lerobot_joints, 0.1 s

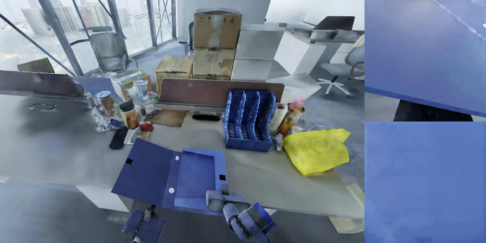R joints -69 85 53 -115 -27 79 43, 502 -178 43, 67 -9 -74, -12 -99 1, 54. L joints 63 78 -23 -71 100 49 -124, 475 126 5, 95 -30 -9, -30 -95 0, 0. Base. Camera 213 0 741, 74 0 -67, 0 -100 0
{"right_j1.pos": -69.4, "right_j2.pos": 85.2, "right_j3.pos": 52.8, "right_j4.pos": -114.9, "right_j5.pos": -26.9, "right_j6.pos": 79.2, "right_j7.pos": 42.5, "right_grip.pos": 65, "left_j1.pos": 62.9, "left_j2.pos": 78.0, "left_j3.pos": -22.7, "left_j4.pos": -70.7, "left_j5.pos": 99.6, "left_j6.pos": 48.9, "left_j7.pos": -123.7, "left_grip.pos": 0, "forward.pos": 0.0, "left.pos": 0.0, "turn_left.pos": 0.0}

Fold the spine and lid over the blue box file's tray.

{"right_j1.pos": -69.5, "right_j2.pos": 85.3, "right_j3.pos": 52.8, "right_j4.pos": -114.9, "right_j5.pos": -27.0, "right_j6.pos": 79.2, "right_j7.pos": 42.7, "right_grip.pos": 16, "left_j1.pos": 63.5, "left_j2.pos": 77.4, "left_j3.pos": -23.8, "left_j4.pos": -74.1, "left_j5.pos": 97.6, "left_j6.pos": 46.5, "left_j7.pos": -120.4, "left_grip.pos": 0, "forward.pos": -0.2, "left.pos": -0.1, "turn_left.pos": 0.0}
